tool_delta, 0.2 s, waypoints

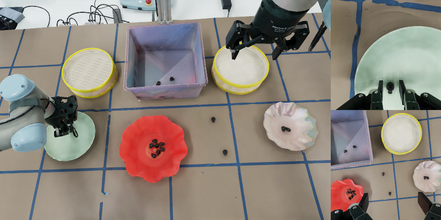R 190 423 324, 0 100 8, 100 1 -6, 89. L -411 767 281, 0 100 0, 16 0 -99, 31. Camera 791, -4 91 41, 100 5 0

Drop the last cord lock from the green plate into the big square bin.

L500501501500500499499
